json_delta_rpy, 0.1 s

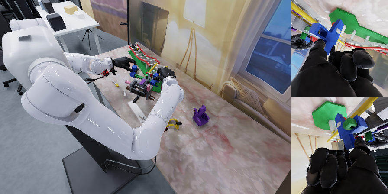R 499 -41 207, -30 81 -50, -92 -39 -9, 24, tips -14 -133 179, -13 -170 182, -18 -134 104, -4 -136 98, 14 -135 95. L 431 125 191, 39 -89 -25, 92 39 4, 23, tips 12 137 193, 11 171 182, 1 131 108, 14 131 99, 30 132 94. Camera 39 -550 773, 39 54 -75, 81 -59 0

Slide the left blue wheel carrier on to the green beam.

{"right": {"grip": 0.11}, "left": {"position": {"x": 0.1, "y": -1.9, "z": 0.5}, "grip": 0.11}}
